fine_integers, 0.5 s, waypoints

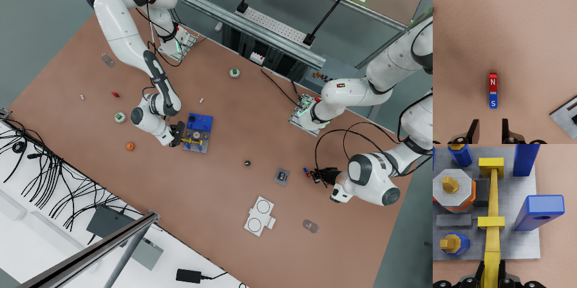R 523 -93 33, -10 31 -95, 94 33 0, 17. L 306 652 84, -14 -21 -97, 82 -57 0, 27. Camera 594 201 971, -16 -10 -98, -51 86 -1
52292,-9250,3302,-16568,-23352,-2796,1670,30615,65184,8414,26555,13966,-3440,2686

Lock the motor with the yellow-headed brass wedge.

52090,-8969,2940,-16610,-22981,-2550,0,30608,65185,8413,26559,13964,-3436,2685
